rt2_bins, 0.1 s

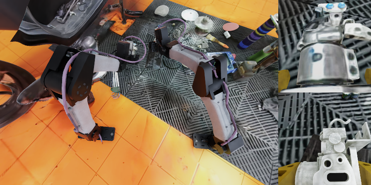R 614 -8 34, 76 14 -64, 19 -98 1, 65. L 515 176 31, 76 -9 -64, -13 -99 -1, 93. Camera 75 63 574, 30 5 -95, 7 -100 -3

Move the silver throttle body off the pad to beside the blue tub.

0 128 127 128 128 130 127 190 128 128 128 128 128 128 1
